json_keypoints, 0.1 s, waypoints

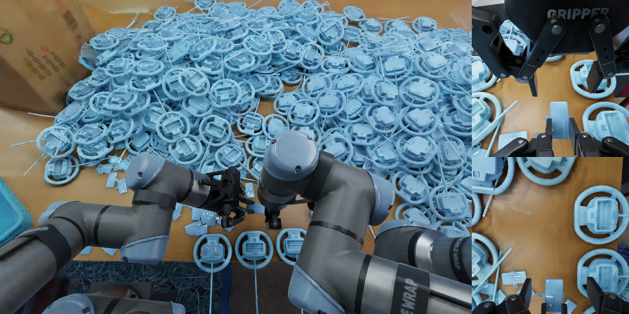R 252 -84 109, 0 0 -100, -100 0 0, 67. L 258 -35 92, -2 -68 -73, -100 4 -1, 23. Camera 78 -1 750, 45 0 -89, 0 -100 0
{"right": {"points": [251.2, -83.5, 229.5, 295.2, -83.4, 109.7, 208.2, -83.7, 109.3]}, "left": {"points": [260.7, 46.6, 179.7, 236.4, -34.2, 91.7, 279.7, -36.0, 92.1]}}

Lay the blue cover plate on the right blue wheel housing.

{"right": {"points": [251.7, -84.1, 228.9, 295.1, -83.1, 108.9, 208.4, -84.8, 108.8]}, "left": {"points": [252.4, 40.5, 182.5, 242.0, -43.9, 97.3, 262.3, -43.9, 97.2]}}
